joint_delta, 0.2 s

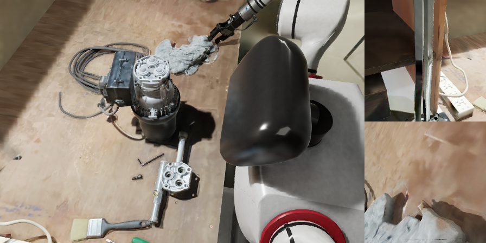R joints -20 75 -47 -45 -87 -84 161, 178 -601 45, 64 12 -76, -62 -50 -60, 38. L joints 23 -81 18 102 72 106 -141, 236 417 264, 75 -33 -57, -40 -92 0, 63. Camera 142 238 736, 10 -53 -84, -98 -19 0

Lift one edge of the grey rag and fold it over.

R518495498537498504477499
